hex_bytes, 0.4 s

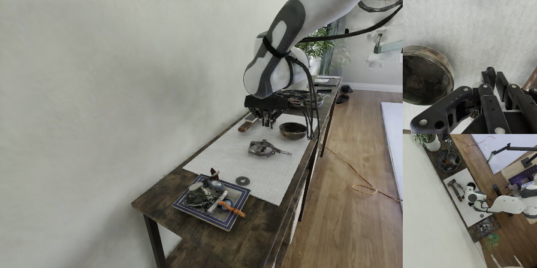R 234 345 752, 13 95 28, -91 1 41, 14. Camera 408, -3 45 89, 100 7 0

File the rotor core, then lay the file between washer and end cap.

5D081B8CA7FB8A27F5FEC
